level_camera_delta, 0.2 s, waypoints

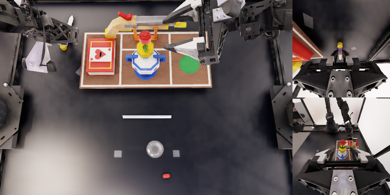R 46 456 276, -93 35 1, 1 -2 100, 58. L -273 676 393, 6 94 34, -99 0 15, 13. Camera 693, -1 96 27, 100 1 0

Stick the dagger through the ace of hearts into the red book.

R503504490497505497501 L500492500500500500487
